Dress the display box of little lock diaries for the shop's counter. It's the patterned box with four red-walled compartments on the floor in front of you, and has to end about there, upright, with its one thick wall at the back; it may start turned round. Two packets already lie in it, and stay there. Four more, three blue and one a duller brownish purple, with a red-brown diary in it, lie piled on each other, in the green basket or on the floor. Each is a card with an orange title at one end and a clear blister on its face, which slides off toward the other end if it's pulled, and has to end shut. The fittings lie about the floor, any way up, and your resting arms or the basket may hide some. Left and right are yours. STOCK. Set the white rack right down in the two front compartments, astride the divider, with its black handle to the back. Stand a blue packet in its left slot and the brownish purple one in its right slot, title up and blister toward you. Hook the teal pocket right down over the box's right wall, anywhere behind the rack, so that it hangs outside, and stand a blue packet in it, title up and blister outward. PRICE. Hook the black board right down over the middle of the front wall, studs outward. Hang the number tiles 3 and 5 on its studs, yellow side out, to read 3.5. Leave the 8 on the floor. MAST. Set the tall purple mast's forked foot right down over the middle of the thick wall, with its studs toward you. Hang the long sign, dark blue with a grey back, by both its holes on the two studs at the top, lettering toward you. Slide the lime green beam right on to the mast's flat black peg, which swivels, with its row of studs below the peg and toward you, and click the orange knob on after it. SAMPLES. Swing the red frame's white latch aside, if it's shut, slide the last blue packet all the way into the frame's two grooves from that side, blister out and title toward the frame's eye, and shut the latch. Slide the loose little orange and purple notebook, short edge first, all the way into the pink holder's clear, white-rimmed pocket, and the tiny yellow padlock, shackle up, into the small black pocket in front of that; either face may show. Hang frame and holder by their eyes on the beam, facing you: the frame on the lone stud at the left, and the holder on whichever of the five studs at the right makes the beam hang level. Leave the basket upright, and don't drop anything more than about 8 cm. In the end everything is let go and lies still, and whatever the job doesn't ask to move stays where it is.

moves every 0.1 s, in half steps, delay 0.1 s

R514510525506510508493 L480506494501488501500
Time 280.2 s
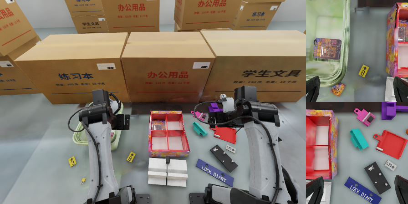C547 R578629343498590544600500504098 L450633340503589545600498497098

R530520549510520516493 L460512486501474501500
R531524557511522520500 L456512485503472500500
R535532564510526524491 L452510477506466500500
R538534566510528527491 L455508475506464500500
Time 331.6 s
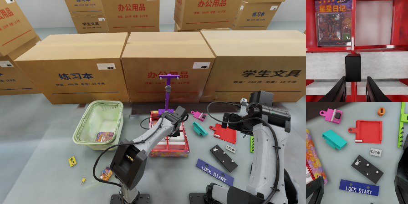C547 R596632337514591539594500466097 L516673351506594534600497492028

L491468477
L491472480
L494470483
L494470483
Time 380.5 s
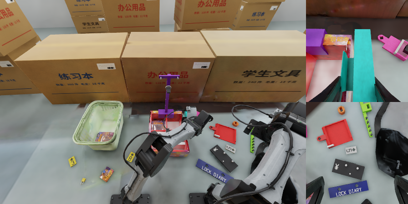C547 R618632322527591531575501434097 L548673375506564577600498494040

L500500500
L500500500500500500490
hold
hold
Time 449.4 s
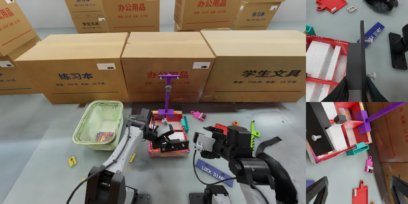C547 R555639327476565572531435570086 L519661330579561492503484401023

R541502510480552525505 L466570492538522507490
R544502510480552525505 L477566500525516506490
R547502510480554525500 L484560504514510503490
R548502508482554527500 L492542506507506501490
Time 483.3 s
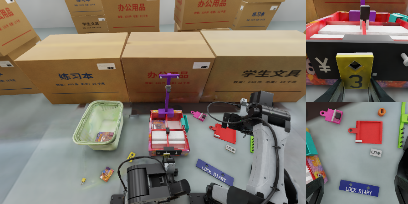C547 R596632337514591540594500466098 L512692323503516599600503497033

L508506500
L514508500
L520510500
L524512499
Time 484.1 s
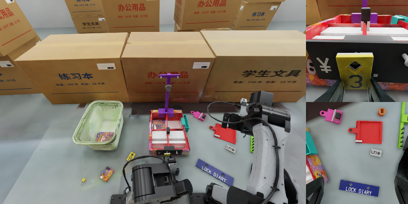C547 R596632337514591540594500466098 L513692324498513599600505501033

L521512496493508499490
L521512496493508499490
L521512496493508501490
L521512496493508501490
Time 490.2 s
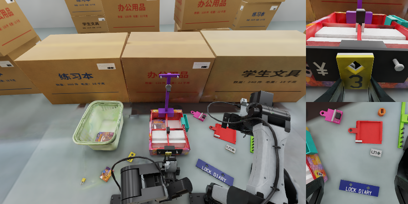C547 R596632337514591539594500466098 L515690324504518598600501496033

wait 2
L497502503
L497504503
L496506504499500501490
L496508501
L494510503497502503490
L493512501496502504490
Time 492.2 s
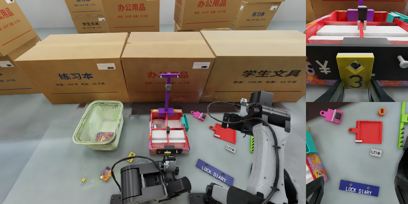C547 R596632337514591539594500466098 L513691325503520598600503496033

L503502497
L503498497
L503498497
L503498497
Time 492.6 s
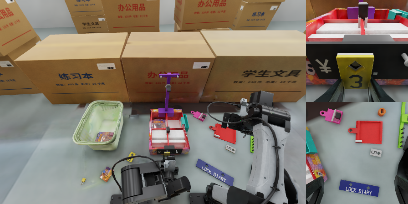C547 R596632337514591539594500466098 L513692325504521598600504495033

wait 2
L503498503
L503498506500498497490
L501498510500496497490
L503498511
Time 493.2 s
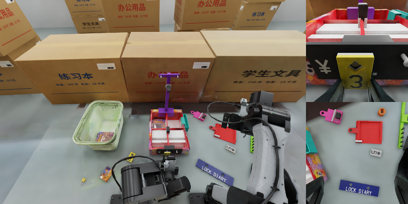C547 R596632337514591539594500466098 L513692325504521598600504495033

L503498514499494499490
L506498514
L507498513
L506500508
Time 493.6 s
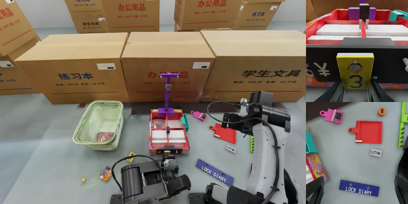C547 R596632337514591539594500466098 L513691326502521598600503497033

L504500507
L506500506
L506498506
L506498506
L504498504
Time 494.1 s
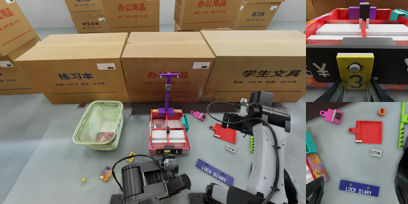C547 R596632337514591539594500466098 L513691327501521598600503498033

hold
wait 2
L499504501
L494510503497498503490
L496508501
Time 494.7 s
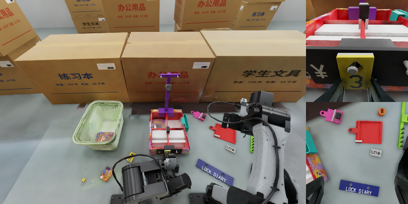C547 R596632337514591539594500466098 L513692327501522598600504498033

L497504500
L497500500501498499515
L494498500503498497515
L497498486504502499512
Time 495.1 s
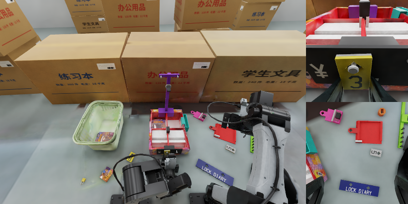C547 R596632337514591539594500466098 L513692327500522597600505498046

L497496475507506499500
L496496467507508499500
L493496473507506499500
L490492479507502499500
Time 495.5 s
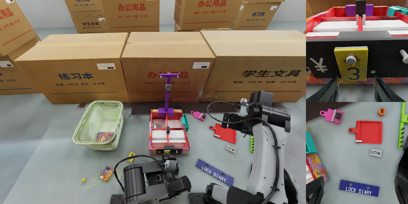C547 R596632337514591539594500466098 L514693324505522597600506493047

L490490482508500497500
L489490477508502497500
L486490477508502500500
L486490483508500500500
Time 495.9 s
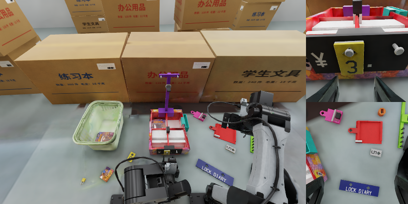C547 R596632337514591539594500466098 L514693322508521598599506491047

L487488487507500499500
L489488489507500496500
L489490489506500497500
L490488490507498496500
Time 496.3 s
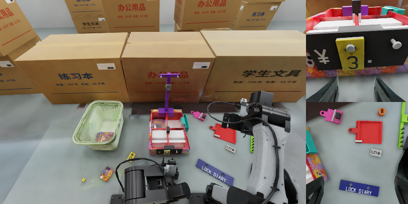C547 R596632337514591539594500466098 L514693320509520598599507489047

L490488493507498496500
L492488494507498496500
L490488496506498497500
L490488496506498497500
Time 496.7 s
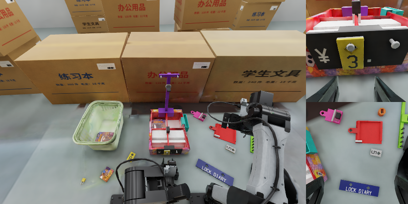C547 R596632337514591539594500466098 L514693320510519598599506489047

L490490496
L492490497
L496490499
L499492499
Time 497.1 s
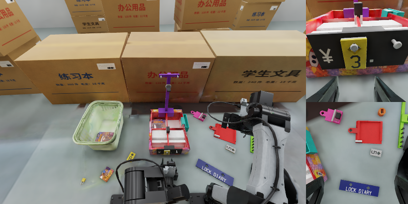C547 R596632337514591539594500466098 L513692320509517598599506490047

L501496499
hold
hold
hold
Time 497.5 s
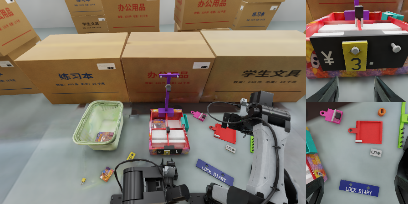C547 R596632337514591539594500466098 L513691319509516598599505490047

R503518500497484503494 L480490503489506511506
R507534499493468504494 L462476504476512521506
R516552499489454506488 L443464509468514530513
R520558503490446504491 L434472510460516542510
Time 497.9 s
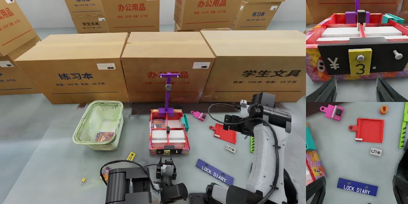C547 R598636336509593537597501474088 L509683320512520597599500488058

R520560508493442504487 L424494506453516558515
R518558510496442504491 L419506502448516567511
R511540511501452504495 L442512496453516558506
R511540514504454504492 L442508493453512552511
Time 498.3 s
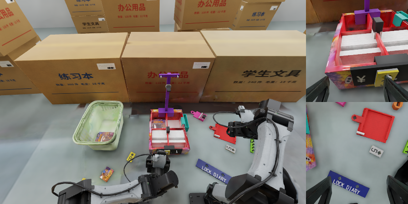C547 R602646336499595531600502496076 L498676324508537592598513486073

R513542513504454504492 L436504493452508545511
R511542511504458504495 L441494497458504537506
R516548513506456506491 L439484496456500527511
R517550511507454507492 L439480493452500523511
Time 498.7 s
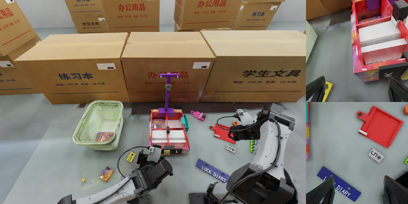C547 R605652337492595530599504515064 L487673325497554584595527486088

R514544511507460507500 L448484493456498516506
R514550511507456507500 L449478492455498509500
R514552511508454508500 L448478490453496504500
R511544508508460508500 L459480493460496500500
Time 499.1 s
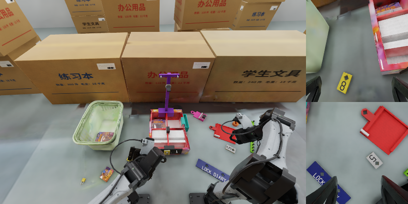C547 R609660339484594529594505533061 L475667325486568572595529491094

R511548508508460508500 L463474497465494496500
R510550510511458508500 L462474499466494492500
R508546508511462508500 L462468504470490490500
R511554506511460508500 L460460506476490484500
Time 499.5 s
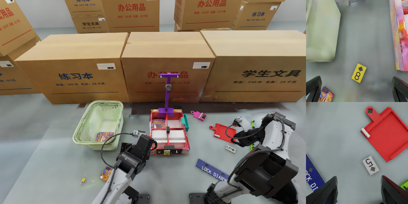C547 R613668340478593528587505549061 L465662326479577560596527500094

R510554504511458508500 L460460506476490482500
R507548504511462508500 L465464504480490480500
R508552503513462510500 L465460507483488477500
R510552504513460510500 L463460509484488473500
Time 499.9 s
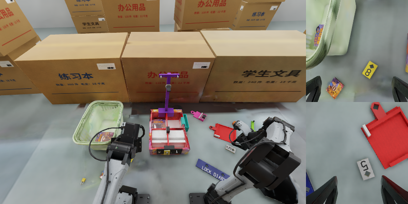C547 R616676341472592526577505564061 L456656327477584549597521509094

R508546503513464510500 L467460510489490475500
R510546504514464508500 L465454513493490473500
R514540506517464506500 L465456513497490472500
R516538507517464506500 L460456514497488472500
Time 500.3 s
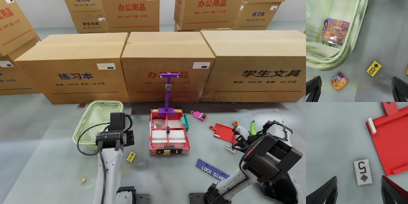C547 R618685341466591524564504577061 L446649328479588543597512522094

R508524506514474506500 L466460514501492476500
R499508504510484507500 L479468513503496480500
R492494503507492507500 L484474510504500482500
R492492503506496508500 L489478511504500484500
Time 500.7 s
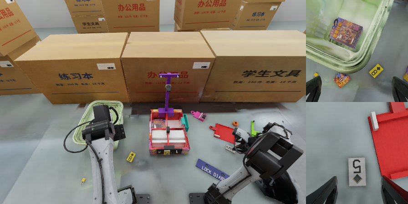C547 R620689341464590524556500583061 L439644328481589541595505532094

R489494500504498510500 L490480513504500487500
R489494500503500508500 L494482514506502489500
R490496499501500510500 L499486513506504492500
R490498496500500508500 L499486513506504492500
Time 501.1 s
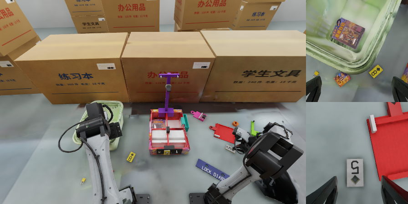C547 R620688342463589526555498584061 L436642328483590541594502535094

R492500494499500507500 L497486514506502492500
R494500494 L492484514506500492500
R496500496 L493486516506502492500
L497488514506504492500
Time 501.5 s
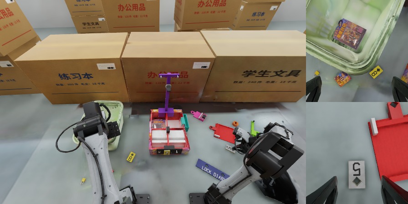C547 R619688341460588526555500584061 L434641328483590541593501537094

L500488514507504493500
L503490514507504493500
L504490513506506494500
L504490513506506494500
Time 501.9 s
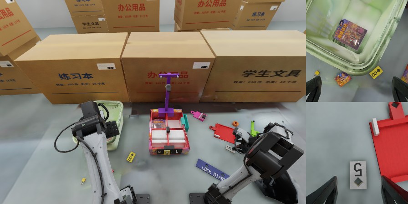C547 R619688341460588525555501584061 L434641328483590541593501537094

L504490513506506494500
L504490513506504494500
L503492511506504494500
L503496508504504496500
L503498506
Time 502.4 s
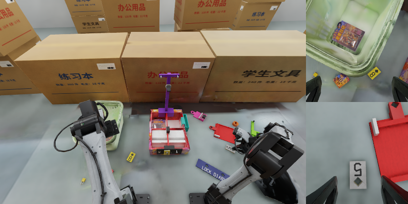C547 R619688341460588526555501584060 L434640330486589543593498535094

L501498504
hold
hold
hold
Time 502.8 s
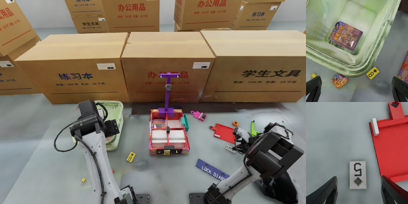C547 R619688341460588526555501584060 L435640330487589544594497534094

R494524508500500497495
R490542516501500496495
R489550517
R484552516
R484544516
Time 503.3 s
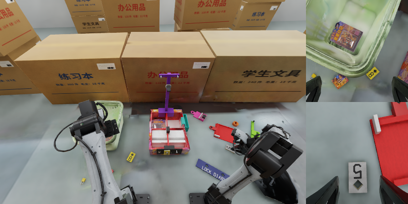C547 R618693342461588526555500584056 L435639330487589544594497534094

R483538511
R484534510
R489524509
R489522509500500500500
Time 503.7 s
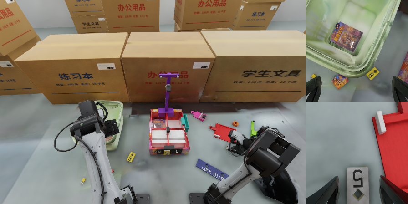C547 R617697343461588526555499583056 L435639330487589544594497534094

R489522509
R484526507
R480528506497500503500
R480524506
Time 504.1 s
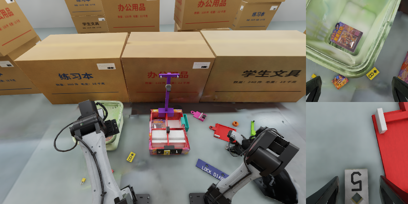C547 R616700343461589526555499584056 L435639330487589544594497534094

R484518504
R487514504
R489510503
R489510503
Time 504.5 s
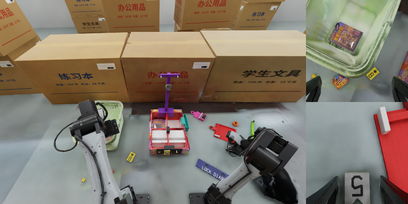C547 R616701344461589526555500584056 L435639330487589544594497534094

R487510501
R487510501
R490508501
R494504503
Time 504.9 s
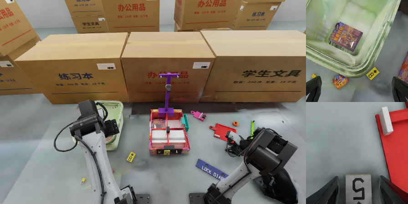C547 R615702344461588525555501584056 L435639330487589544594497534094

hold
hold
hold
hold
